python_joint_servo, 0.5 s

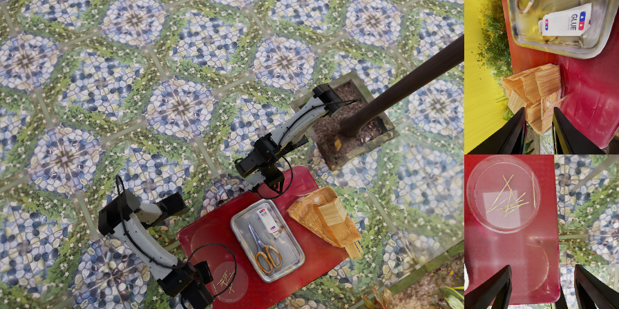R joints 14 83 69 -62 5 16, 292 -253 159, 26 -4 -97, -5 -100 2, 61. L joints -81 66 44 -62 -49 11, 155 151 157, 76 5 -65, -65 0 -76, 28. Camera 141 -37 1116, -19 10 -98, 47 88 0
right.servo_j([0.249, 1.445, 1.198, -1.080, 0.096, 0.278])
right.gripper.move(0.061)
left.servo_j([-1.410, 1.144, 0.773, -1.087, -0.858, 0.185])
left.gripper.move(0.028)

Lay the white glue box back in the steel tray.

right.servo_j([0.057, 1.370, 1.176, -1.031, 0.021, 0.052])
